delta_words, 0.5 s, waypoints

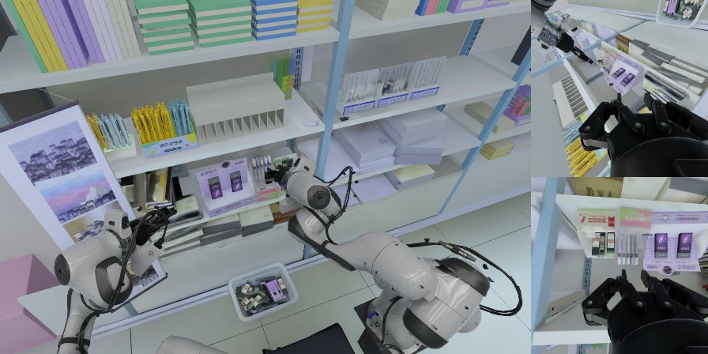R 33 824 870, -34 46 82, -92 0 -38, 40. L -308 802 631, 44 43 79, -62 78 -8, 56. Camera 1011, 0 70 71, 100 0 0

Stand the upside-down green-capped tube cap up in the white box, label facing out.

R right 75 down 20 away 45 tipnear 3 ccw 2 tipright 1 open 1 L right 0 tipaway 0 open 1
